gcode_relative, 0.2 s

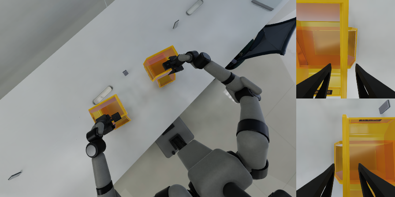R 519 -192 238, 7 50 -86, 99 -14 0, 43. L 458 297 240, -2 -21 -98, -100 9 0, 44. Camera 378 74 965, 9 -7 -99, -58 -81 0

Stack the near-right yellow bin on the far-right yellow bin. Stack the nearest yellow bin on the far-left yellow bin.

T1 G91 G1 X-3.1 Y-16.9 Z28.5 A0.0 B0.1 C0.0 S45.0
T2 G91 G1 X-0.2 Y8.3 Z33.1 A0.1 B0.2 C0.0 S45.2
